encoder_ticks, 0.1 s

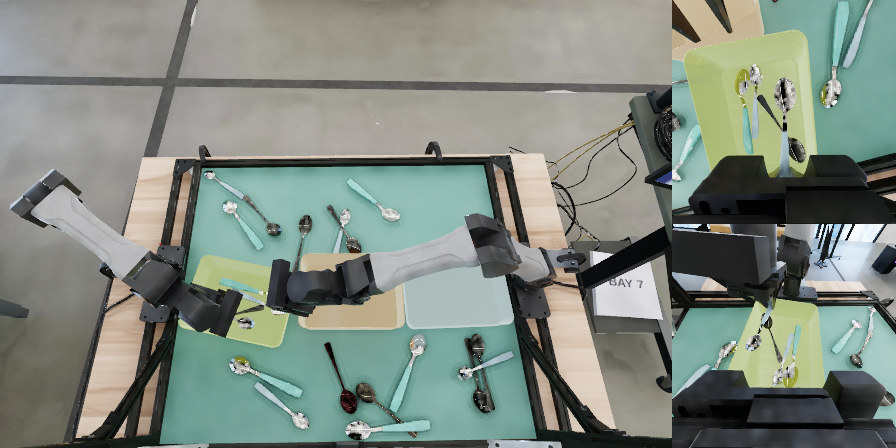R joints 5 133 111 -19 15 7, -62 134 103, 13 76 -64, 99 -10 8, 37. L joints -31 63 40 -56 -7 -14, -77 336 93, 0 -22 -98, -94 33 -7, 12. Camera -297 19 1019, 42 0 -91, -1 -100 -1
2107,3558,3309,1829,2215,2125,37,1700,2760,2498,1406,1968,1884,12

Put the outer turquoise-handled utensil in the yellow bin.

2113,3447,3176,1861,2118,2045,36,1744,2768,2415,1495,2004,1854,0
